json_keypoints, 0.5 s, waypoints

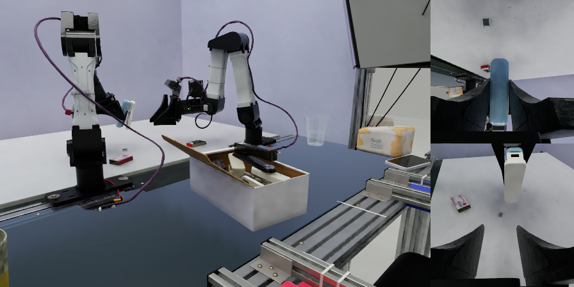R 265 -59 105, 29 96 -3, 96 -29 3, 55. L 324 54 122, -6 -37 -93, 95 -30 6, 28. Camera -767 615 331, 70 -67 -25, -69 -72 0
{"right": {"points": [230.5, -173.4, 108.7, 229.0, -47.7, 103.8, 301.1, -69.3, 105.8]}, "left": {"points": [330.8, 98.2, 233.7, 346.7, 47.2, 123.7, 301.1, 61.6, 120.8]}}

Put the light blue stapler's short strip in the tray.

{"right": {"points": [265.2, -141.2, 100.9, 262.4, -16.2, 75.6, 343.1, -45.5, 68.5]}, "left": {"points": [221.6, 97.9, 302.0, 233.5, 82.3, 183.2, 222.2, 98.7, 181.6]}}
